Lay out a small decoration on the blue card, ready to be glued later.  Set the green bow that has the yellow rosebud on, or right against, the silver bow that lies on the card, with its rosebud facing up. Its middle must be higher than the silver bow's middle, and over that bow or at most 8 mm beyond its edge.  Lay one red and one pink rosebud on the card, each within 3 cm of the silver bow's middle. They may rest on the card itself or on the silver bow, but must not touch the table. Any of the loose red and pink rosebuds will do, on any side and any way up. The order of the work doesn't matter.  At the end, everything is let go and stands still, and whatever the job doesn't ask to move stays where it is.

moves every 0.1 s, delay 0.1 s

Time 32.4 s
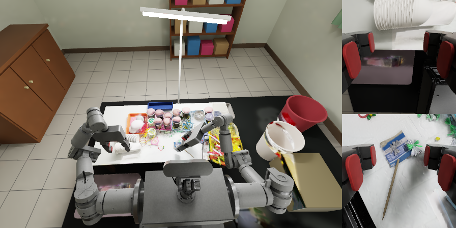C552 R517786397453587512548514587106e592737340 L403761374502600503600498503106e366699340

hold
R499499501
R498498502
R498499502
R498499502
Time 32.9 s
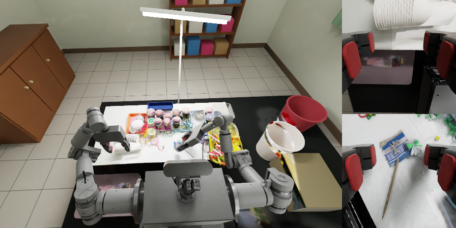C552 R517786397453587512548514587106e592736341 L403761374502600503600498503106e366699340

R498499502
R499499502
R499499501
R497497503
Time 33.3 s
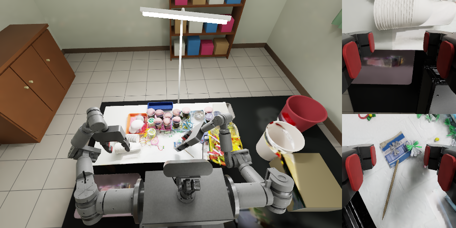C552 R517785398453587512548514587106e591735341 L403761374502600503600498503106e366699340

R496495505
R498497503
hold
hold
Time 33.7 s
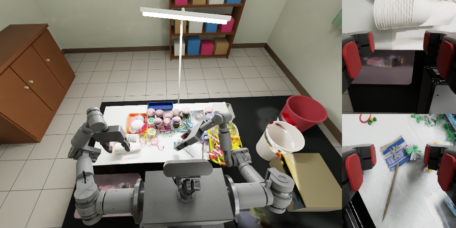C552 R515784399452587512547514587106e591735342 L403761374502600503600498503106e366699340

hold
R499501497500504500500
R499502495500508501500
R496504496500509500500
R494505497500509500500
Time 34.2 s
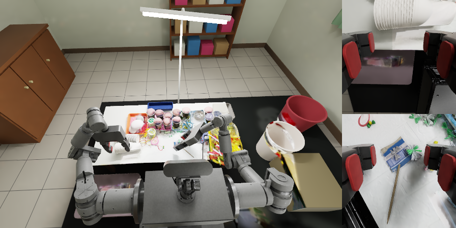C552 R515784398453587517556514582106e590737339 L403761374502600503600498503106e366699340

R497504498500505500500
R500503499
R502502497e509502502
R504501496e511503502
